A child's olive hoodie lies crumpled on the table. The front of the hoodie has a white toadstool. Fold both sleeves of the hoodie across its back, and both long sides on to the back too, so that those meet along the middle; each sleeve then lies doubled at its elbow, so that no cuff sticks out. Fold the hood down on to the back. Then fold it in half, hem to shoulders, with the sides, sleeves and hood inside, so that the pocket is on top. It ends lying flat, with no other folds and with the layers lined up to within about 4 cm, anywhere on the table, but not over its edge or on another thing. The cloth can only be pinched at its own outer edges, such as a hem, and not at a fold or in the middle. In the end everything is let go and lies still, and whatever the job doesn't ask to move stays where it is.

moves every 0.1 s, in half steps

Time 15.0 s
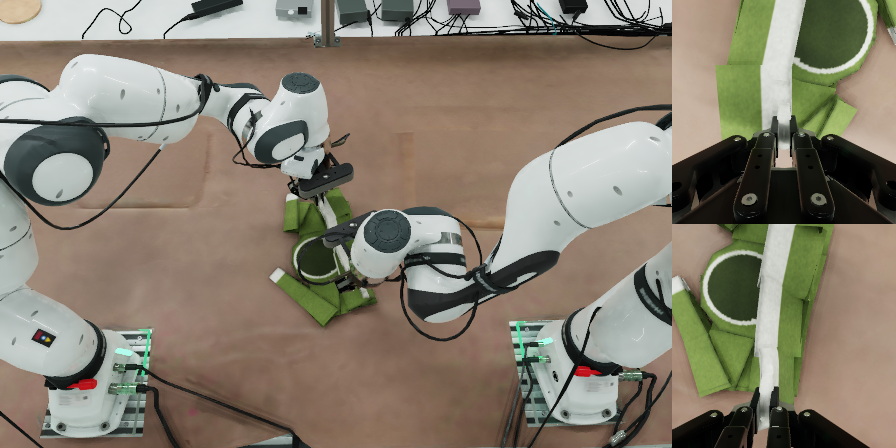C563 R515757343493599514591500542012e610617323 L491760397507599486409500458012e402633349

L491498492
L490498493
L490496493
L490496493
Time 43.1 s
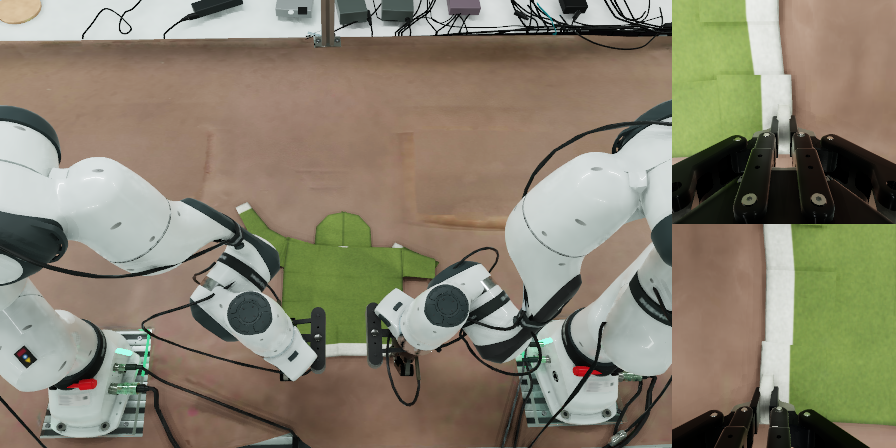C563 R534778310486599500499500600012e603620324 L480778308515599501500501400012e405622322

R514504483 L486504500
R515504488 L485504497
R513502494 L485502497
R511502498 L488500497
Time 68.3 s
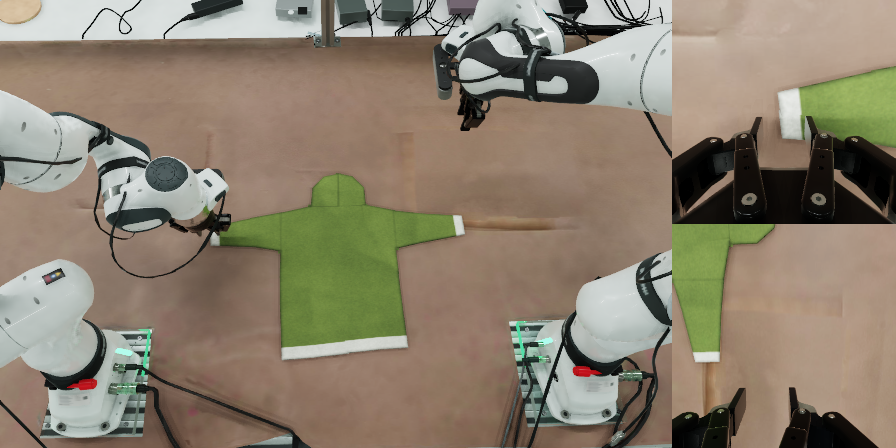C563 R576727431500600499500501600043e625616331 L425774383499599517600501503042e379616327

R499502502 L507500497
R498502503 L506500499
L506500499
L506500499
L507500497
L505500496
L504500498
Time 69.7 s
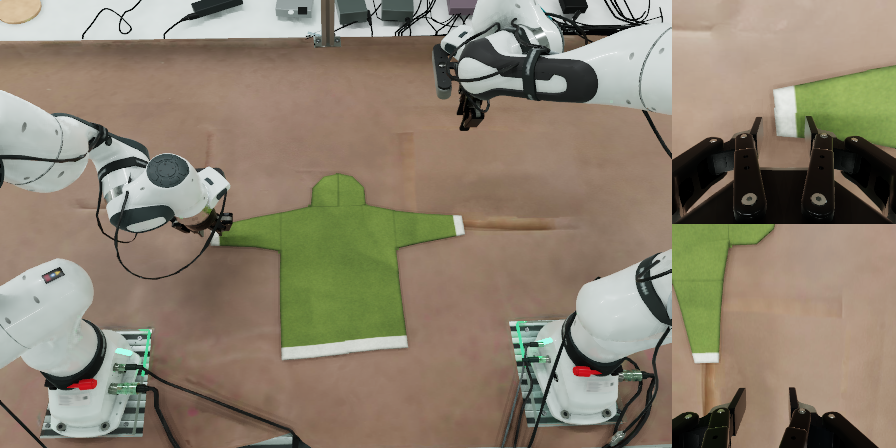C563 R576727431500600499500501600043e625616331 L426774383499599513600500505042e378617328

L501500496465506498500
L502518497472504495500
L509534494480502494500
L509544489484504494500
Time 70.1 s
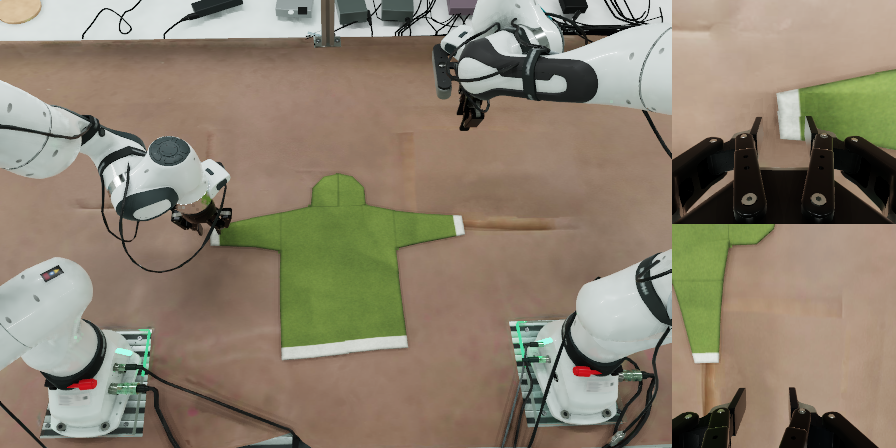C563 R576727431500600499500501600043e625616331 L425776384500600503600500504042e372619335

L507546486489504498500
L511530491494502498500
L509516497
L508504503
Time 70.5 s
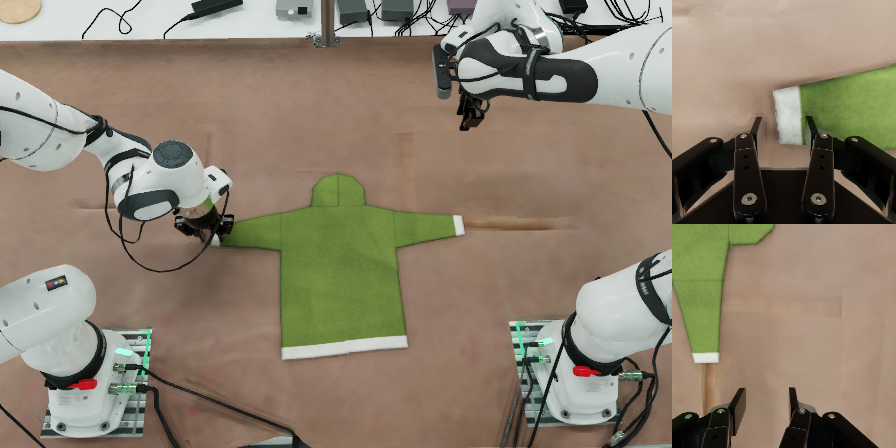C563 R576727431500600499500501600043e625616331 L425781382501600499600499503042e370622343

L504500501
L504500498500500500460
L504500498500500500460
L503500499500500500460
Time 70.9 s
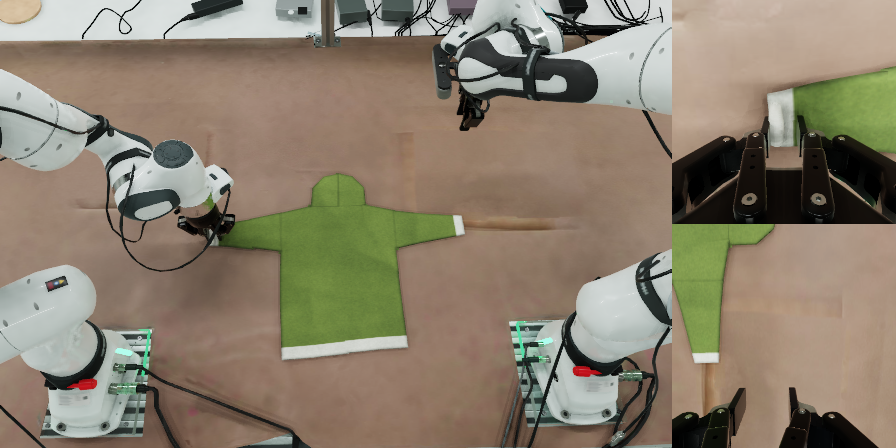C563 R576727431500600499500501600043e625616331 L426780383501600500600499503021e370622343

L495504497498500503474
L501504488497500501483
L504502486497502501488
L504502486497502501488
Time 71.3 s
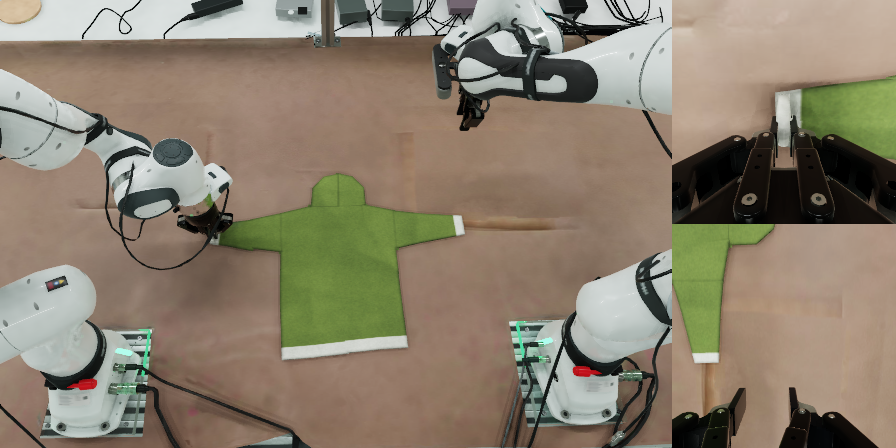C563 R576727431500600499500501600043e625616331 L425780384501600501600499503012e370622343

L504502486497502501488
L504502486
L504502486
L503502488
L501502488
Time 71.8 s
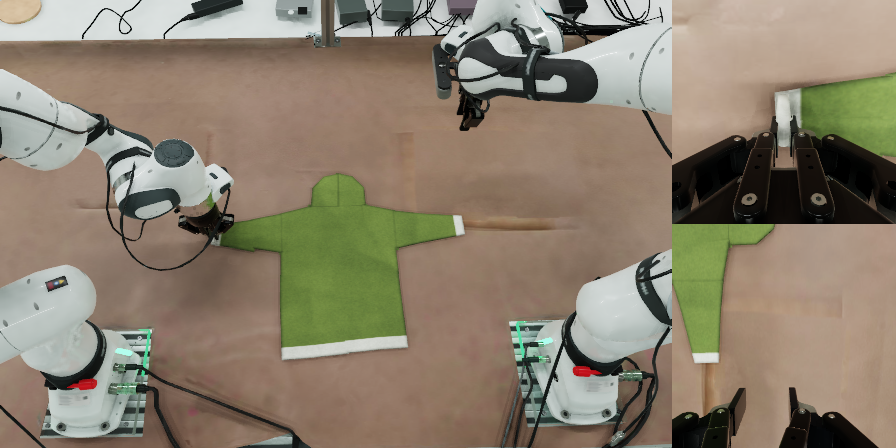C563 R576727431500600499500501600043e625616331 L426780383501600500600499502012e370622342

L495478489
L491452492
L486430496499500504490
L469416506504502512490
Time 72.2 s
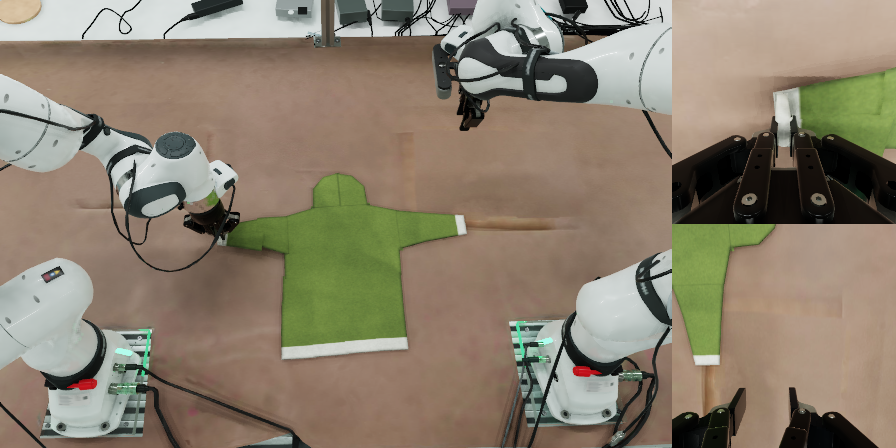C563 R576727431500600499500501600043e625616331 L432774381505600497600496503012e367620338

L457412510507502522490e469466402
L457414507507500526490e456478425
L465426505504500522490e456488447
L485432512505498518490
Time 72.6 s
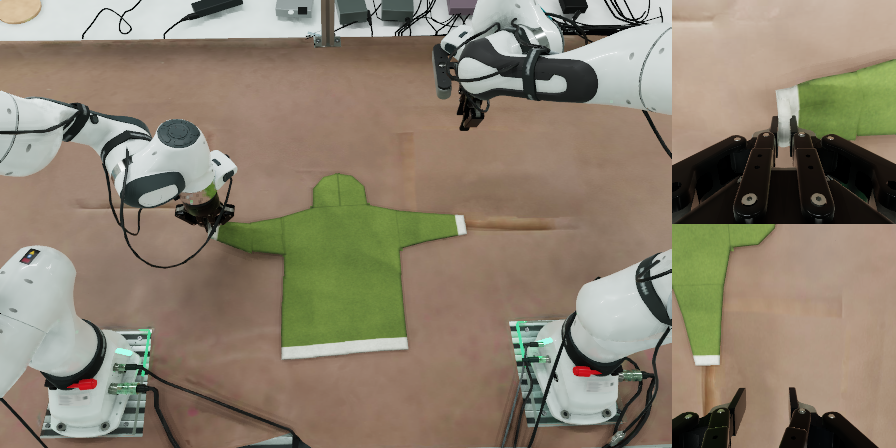C563 R576727431500600499500501600043e625616331 L428763381494600499600506502012e363617328

L499442512502498511490
L503452509502498508490
L504462508501498506490
L500468507501498506490
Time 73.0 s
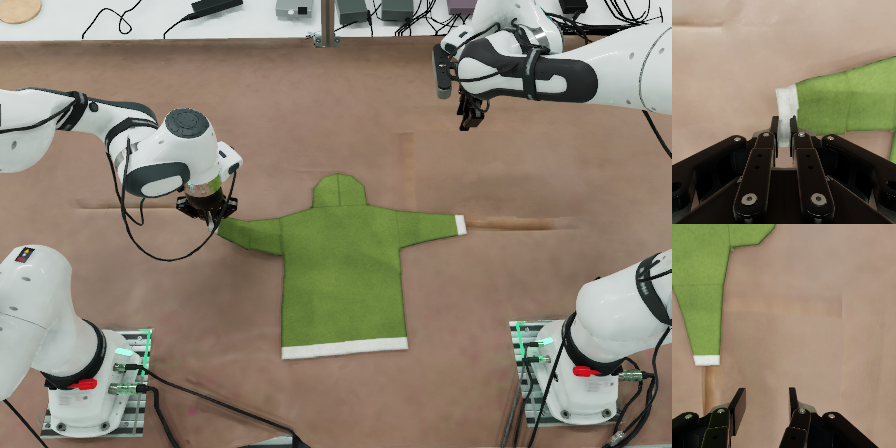C563 R576727431500600499500501600043e625616331 L430756381491600499600509502012e359617327

L497474508501498506490
L494476508503498507490
L494478508503498507490
L496478509503498507490
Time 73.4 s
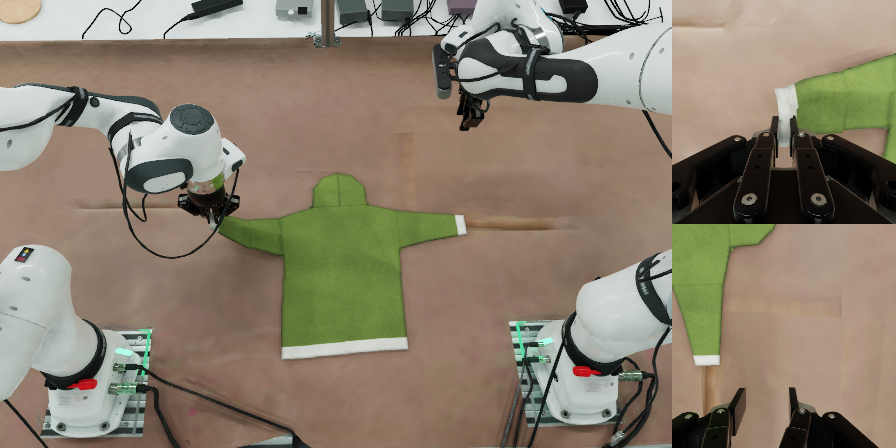C563 R576727431500600499500501600043e625616331 L432753381489599500599511502012e358617327

L493480510
L492486509
L490490508
L488494507
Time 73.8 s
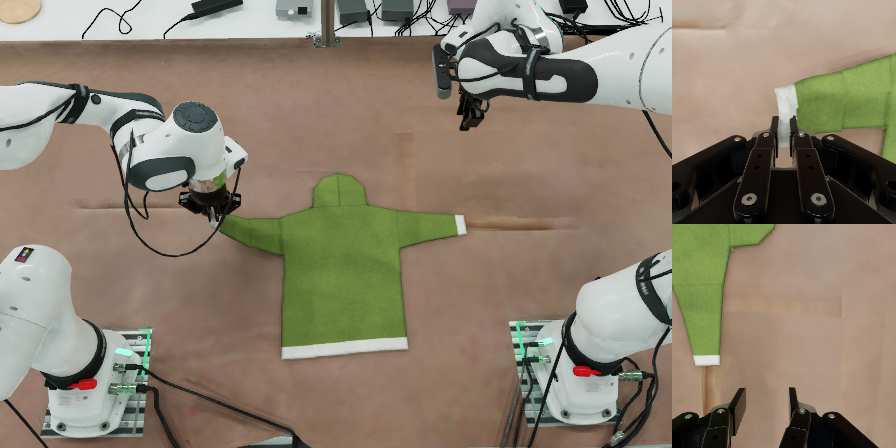C563 R576727431500600499500501600043e625616331 L432751381489599500599511502012e358617326

L488494507
L487494508
L487494508
L488494507
L488494507
L488494507
L488494507
L488494507
L490496508
L494498506
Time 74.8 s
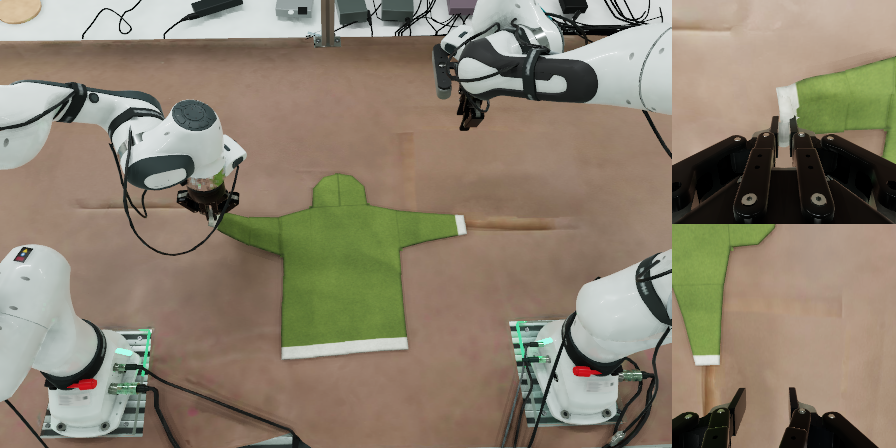C563 R576727431500600499500501600043e625616331 L431751382488599500599512503012e358617326

L496498502
hold
hold
hold
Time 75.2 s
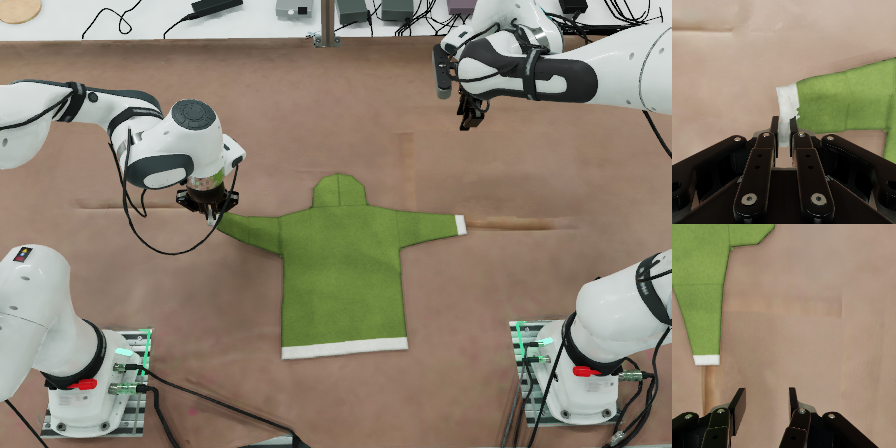C563 R576727431500600499500501600043e625616331 L431751382487599500599513503012e358617326

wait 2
L519478501501500506490
L538454501503500509490
L554436502504500512490
L572434500503500514490
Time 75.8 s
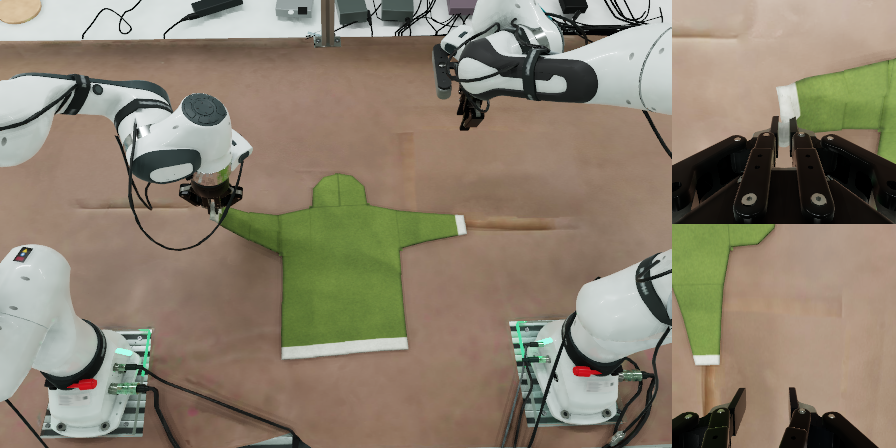C563 R576727431500600499500501600043e625616331 L434744383483599503599517503012e359617325

L583438495501500513490
L585448495500500514490
L591462501502500518490
L595472506504500522490
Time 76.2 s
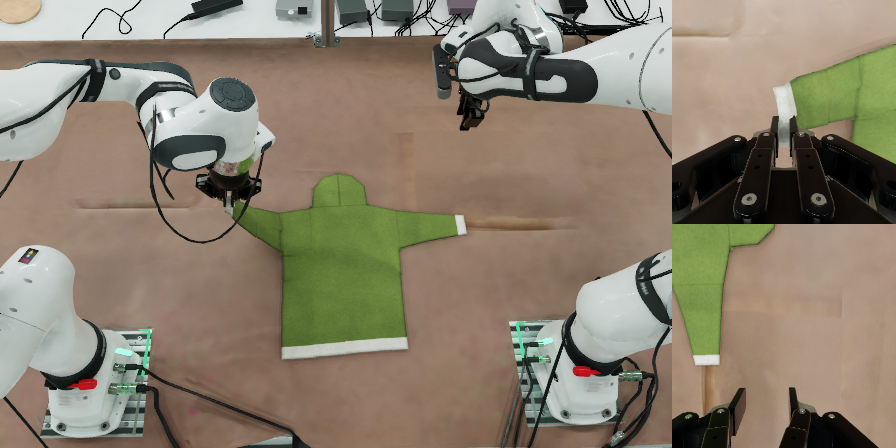C563 R576727431500600499500501600043e625616331 L445734381480598502598520503012e365616325

L599480511506500523490
L603490516508502524490
L608496519508504524490
L605500523508506524490
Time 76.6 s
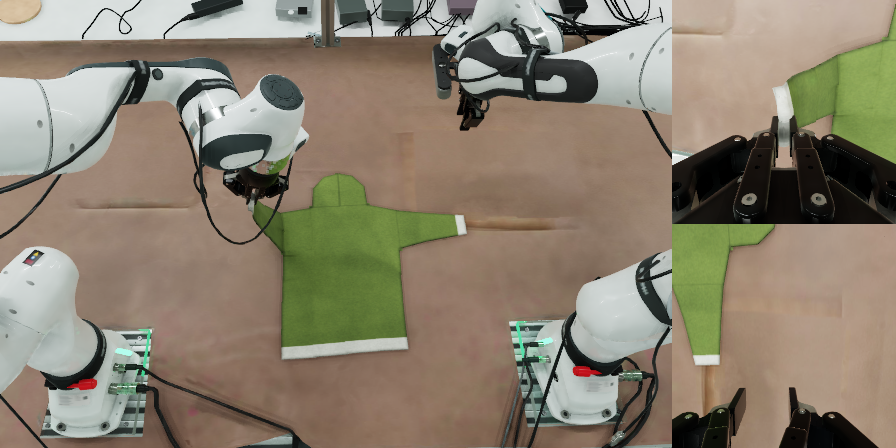C563 R576727431500600499500501600043e625616331 L458729381473596504596527506012e384616318

L608508522508508524490
L611514521506508523490e712576411
L611520521506508523490e698588424
L609528528507508522490
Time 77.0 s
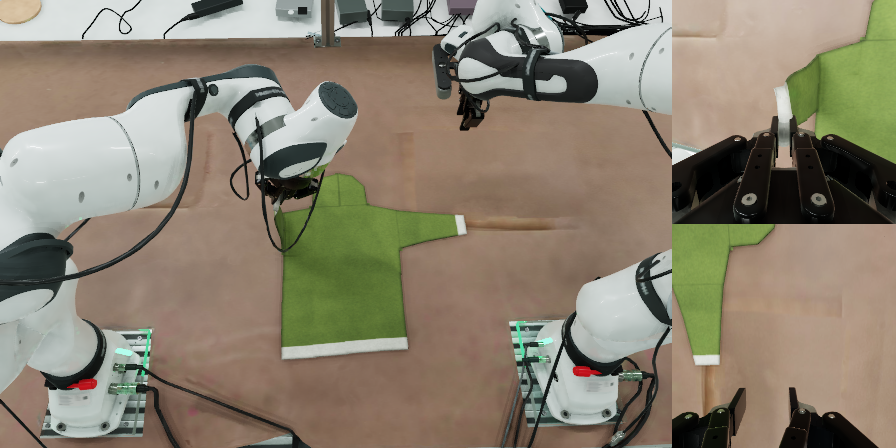C563 R576727431500600499500501600043e625616331 L472729380464593506593536506012e407622309

L613534530507508522490
L612540527504508519490
L609550528502508518490
L606558528502508518490
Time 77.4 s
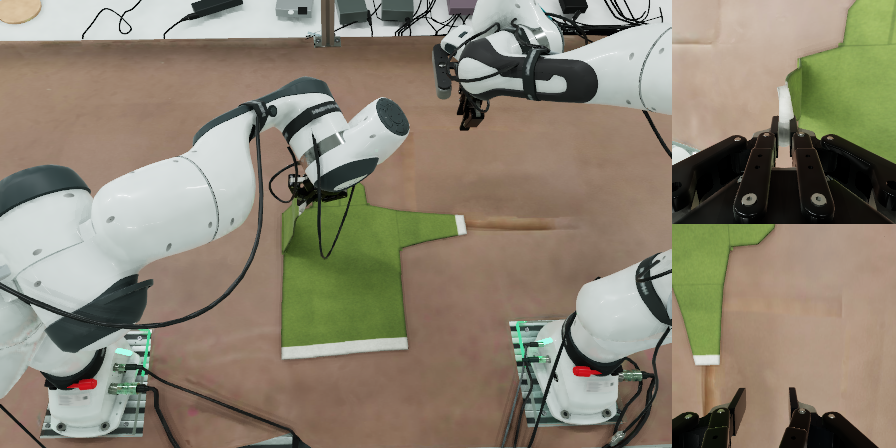C563 R576727431500600499500501600043e625616331 L485733381455589509589544507012e425634306

L604562524502510516490
L598572523500510522490
L595582520497510529490e621684543
L586582519496508531490e607694555
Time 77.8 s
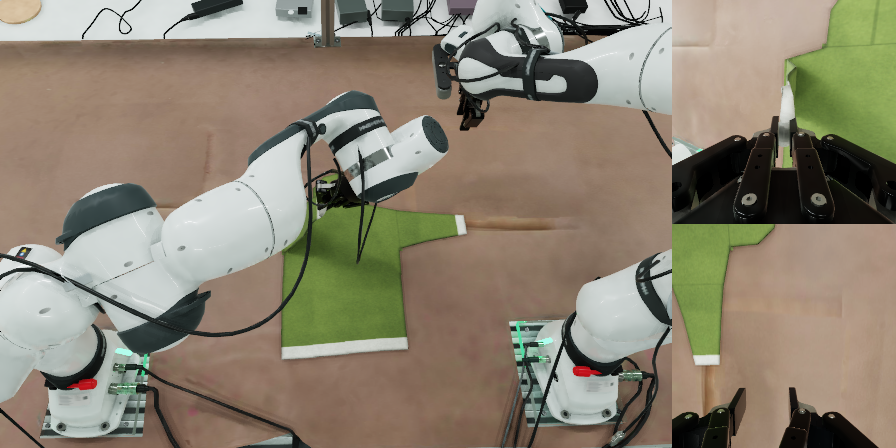C563 R576727431500600499500501600043e625616331 L495740382445583509584554507012e439649309

L575594521498510525490
L564604519498512518490
L549582513497512508490
L536552507496510502490
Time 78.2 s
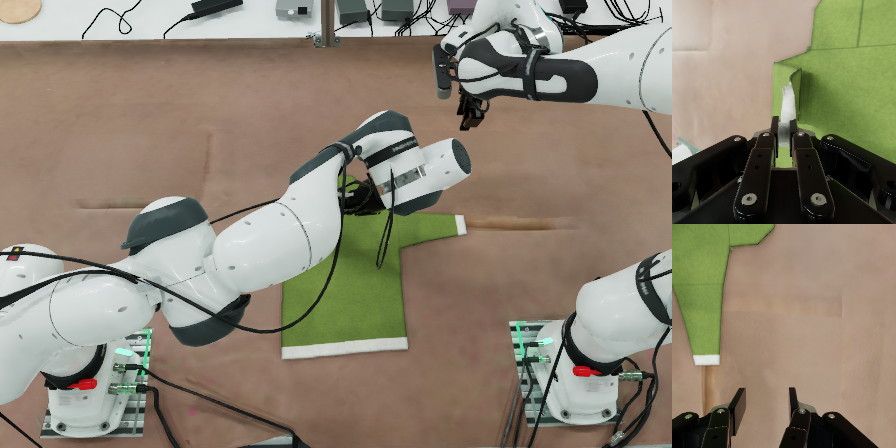C563 R576727431500600499500501600043e625616331 L501751384437577510578562507012e448667316

L529524503496508499490
L524508500495508497490
R504512483501514498500 L526506498495508497530
R505526467501530498500 L523510498495508497530
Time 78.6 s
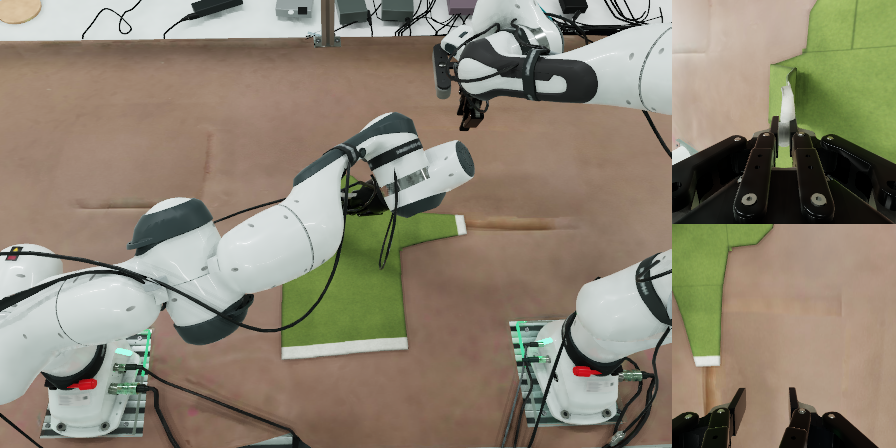C563 R576728430500600498504502600043e625616331 L502751385437577511578563507017e448670317

R507534457501536498500 L513484502493508493530
R507536454502536501500 L504458508492506487520
R507532457503534502500 L496434509491506484508
R506528458503532502500 L470438516491506482500
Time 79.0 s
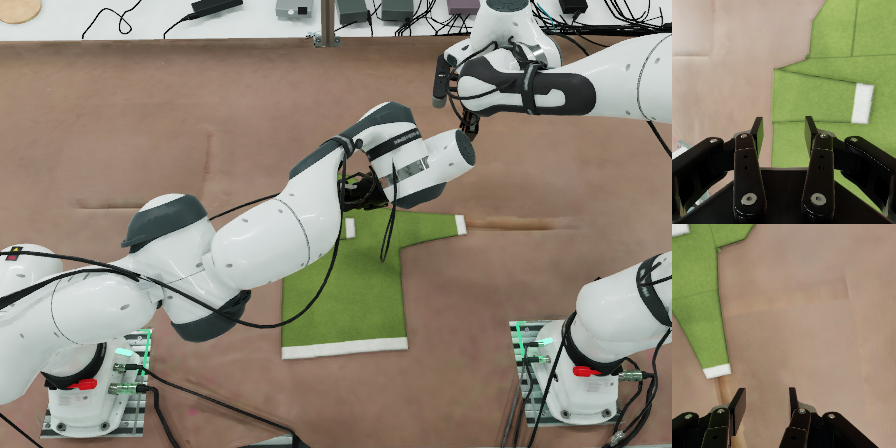C563 R577733425502600498522502598043e625616329 L502745387440579511580560507042e447666316

R505526457503532502500 L443452517489508481500
R502526458502532504500 L422472520489508481500
R498518467502524504500 L432492508490508486500
R498518467501524506500 L425502508493508486500e459424443
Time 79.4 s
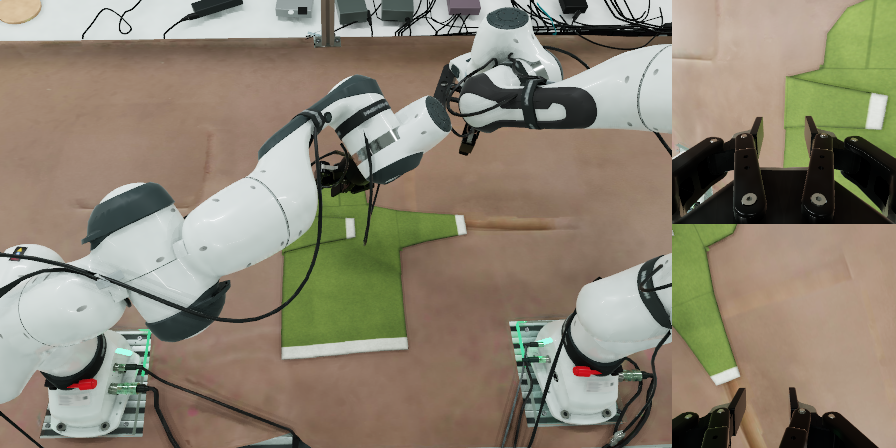C563 R578737420503600499536500593043e625615326 L494738391446584508584553506042e441653313

R497518464501528506500 L421506514494510487500e456430447
R495522461501532506500 L412506523496510485500
R493518467501524506500 L431508514494510487500
R495520465503524507500 L430504515494508484500
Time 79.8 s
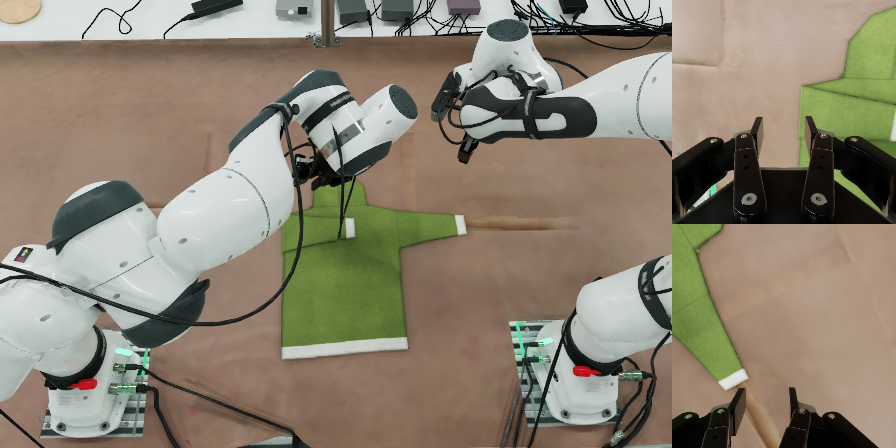C563 R579740416503600499547500588043e625615325 L483738395450586507587549505042e436644309

R496520463503528507500 L426502520495510482500
R496522459503532507500 L417500526496510481500
R495516465501524506500 L432500519496510485500
R495518465501524506500 L428498517496510485500
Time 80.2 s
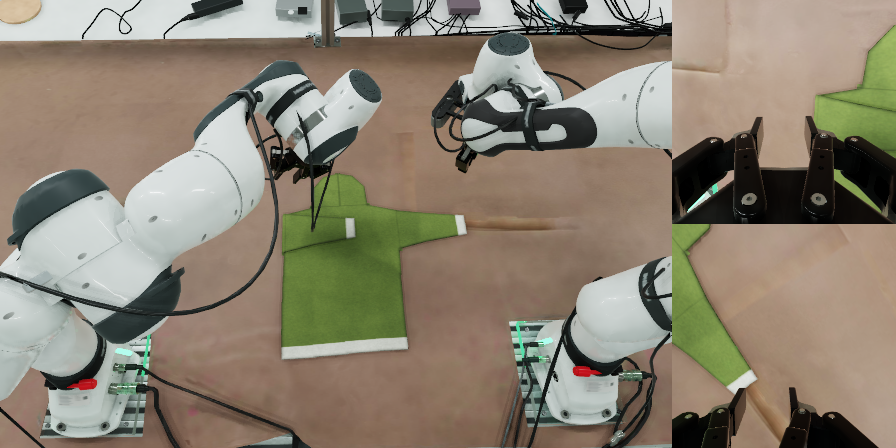C563 R580743412503600499558499581043e625614323 L472737400456590506590544505042e429637309

R495518465500528507500 L426498520497510483500
R494522462500532507500 L419498527498510482500
R495518468501524506500 L436500520497510483500e451460487
R497520469503526507500 L434500519497510483500e449460490
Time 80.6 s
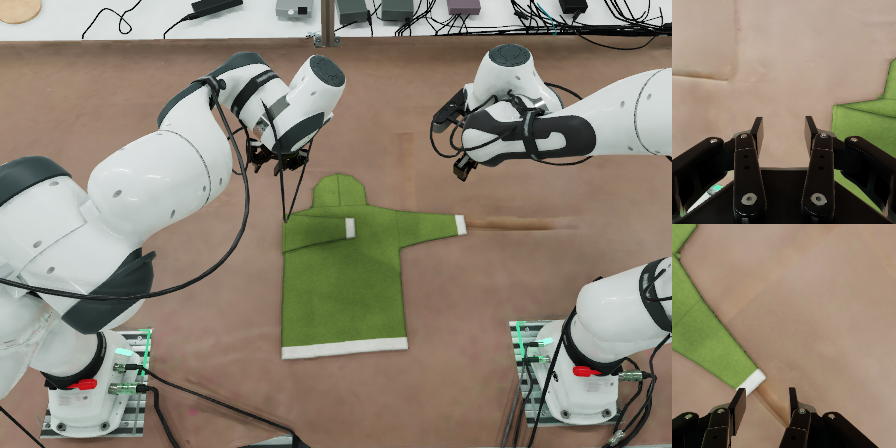C563 R580746408502600498568500573043e625614322 L461736404461592505592538504042e422630309

R495520468503528507500 L432498522498510482500
R496524463503532507500 L423498528498510482500
R497518469501524506500 L441500520498508484500
R497520469502526504500 L438500521497508483500
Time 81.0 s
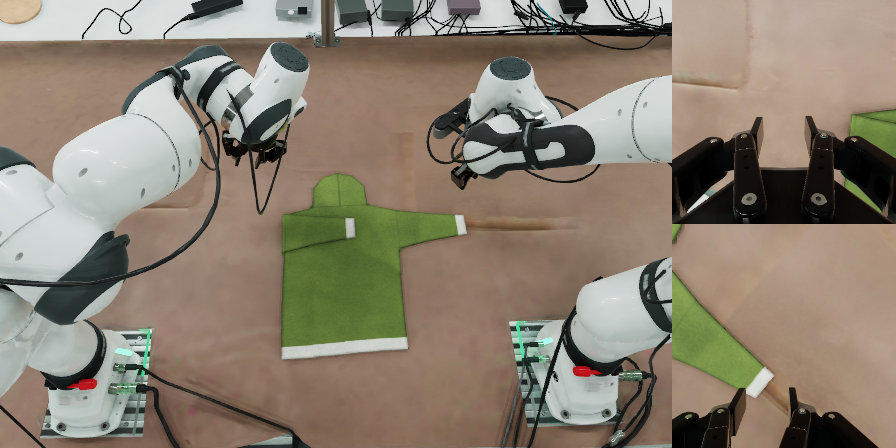C563 R580750404502600498577499563043e625614321 L450736408467594504594533504042e415626310

R497520472502528504500 L436498524498508482500
R497526469501532506500 L424496531499510480500
R498520474501524506500 L441498523500510483500
R498522474501526506500 L441500520498510482500e435470511
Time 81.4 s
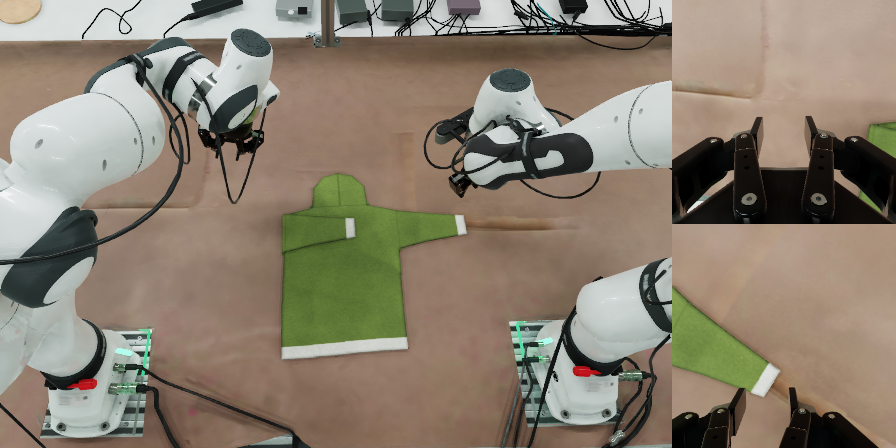C563 R581754400502600498585499553043e624614320 L439735413472596503596528504042e406621313

R497526476502528504500 L439502522497510479500e432472515
R496530473502532504500 L429500530499510480500
R496526478501526506500 L447500525500508483500
R497528479501526506500 L444502525500508483500
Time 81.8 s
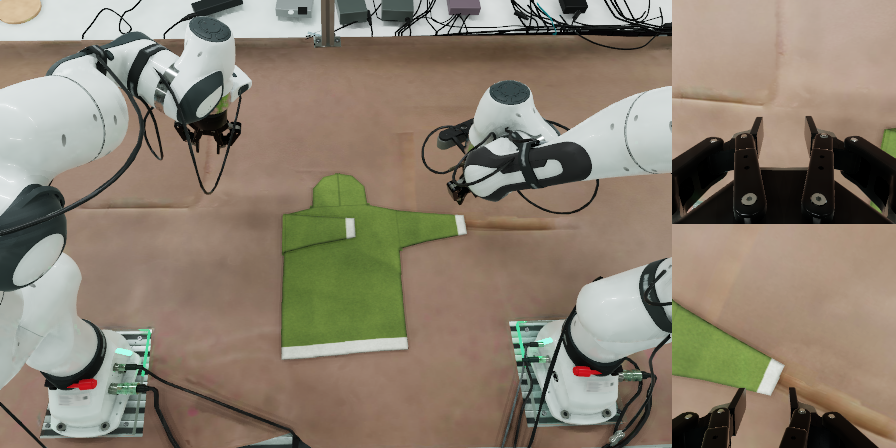C563 R581757397502600499591499542043e624614320 L428734416479598502598521503042e398618315

R498532482501528506500 L442500529500508483500
R497538479501532506500 L432500536501510481500
R495534482501526506500 L449500529501508484500
R494538484499526504500 L446500531501508484500
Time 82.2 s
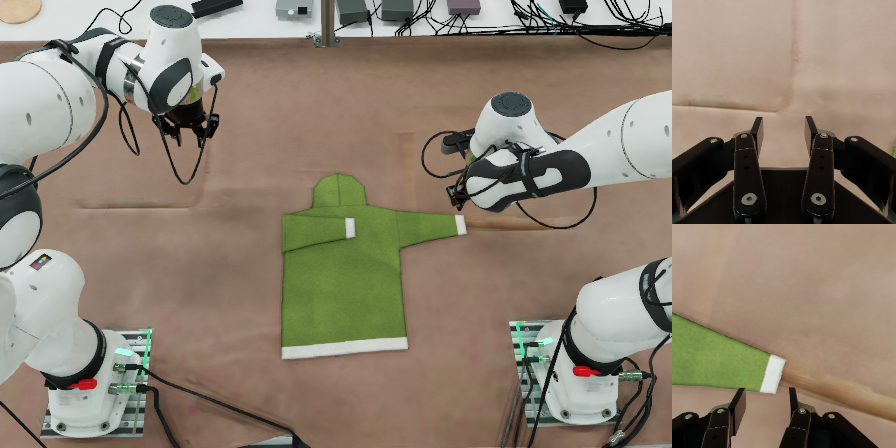C563 R582761394502600500596498529043e624614321 L417733420485599500599515503042e391616317

R496542485498528506500 L444500533502508482500
R496548485498532506500 L434496540501508481500
R495540489499526504500 L452496533502506482500
R496550488498522503500 L452496535502506479500
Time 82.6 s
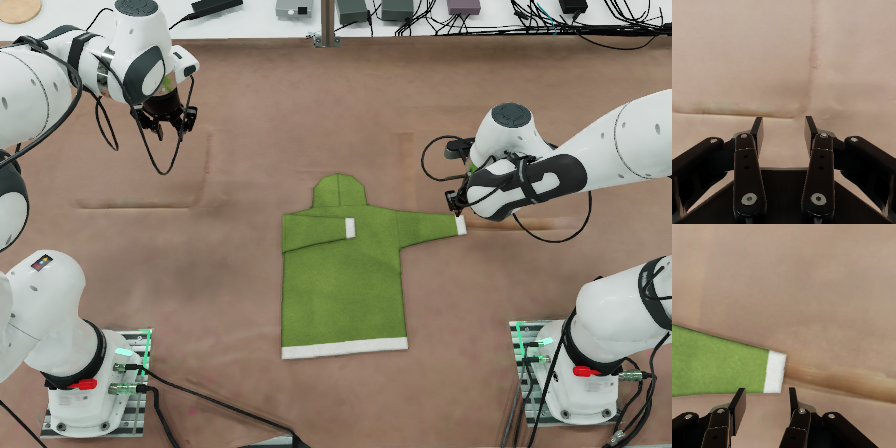C563 R582765392501600500599499516043e623615324 L406733424489599499599511501042e387616319

R497558486498518503500 L448496538503506478500
R498566484501516503500 L441494542503504478500
R497558486499512504500 L450494539503504481500
R495542489498508503500 L458492537506504484500
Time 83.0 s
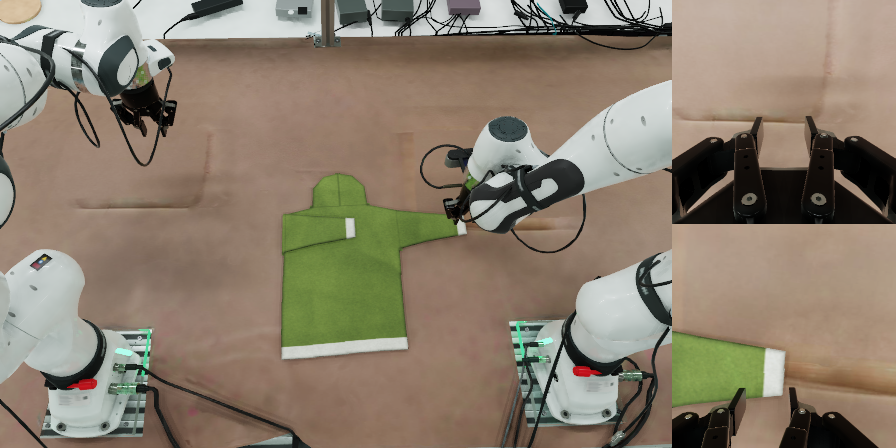C563 R582772389501600500600499509043e623616330 L396733427495600497600505501042e382615322

R495526497498506503500 L468490537506504487500
R495512504 L473486537507504490500e472500513
R496508507 L473484537507506493500
R497506508 L475484537506506494500
